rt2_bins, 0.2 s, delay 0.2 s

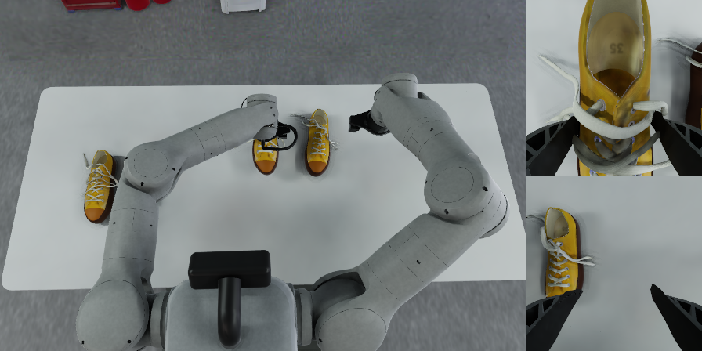R 499 -377 179, 17 -2 -98, -9 -100 0, 82. L 534 -79 89, 25 -7 -97, -4 -100 6, 77. Camera 14 -42 1157, 34 -2 -94, -2 -100 2

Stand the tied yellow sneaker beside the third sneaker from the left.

0 128 128 128 128 128 128 0 129 121 126 130 124 129 144
